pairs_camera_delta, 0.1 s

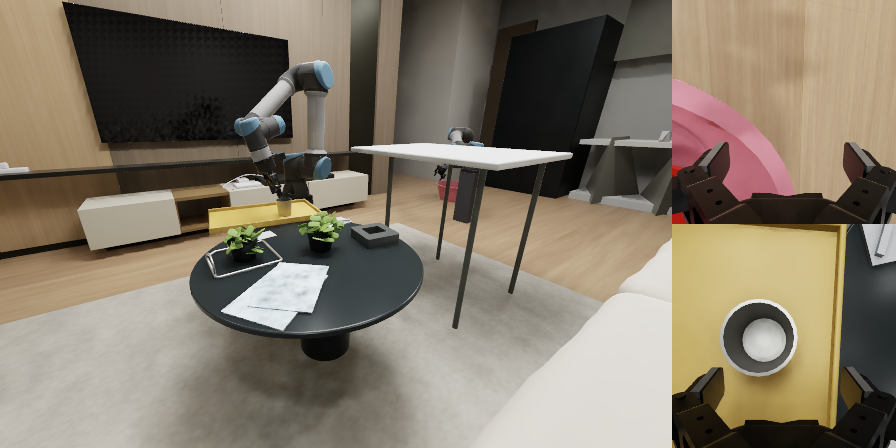R -246 -126 1144, 27 86 44, 48 28 -83, 85. L 1205 -551 3259, -29 68 68, -49 -71 50, 85. Camera 838, 0 -94 -34

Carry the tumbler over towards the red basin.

R: position x=+6 y=-11 z=+21 rotation rx=+1.6 ry=-4.8 rz=-1.7 grip=+1 | L: position x=+0 y=+0 z=+0 grip=+1
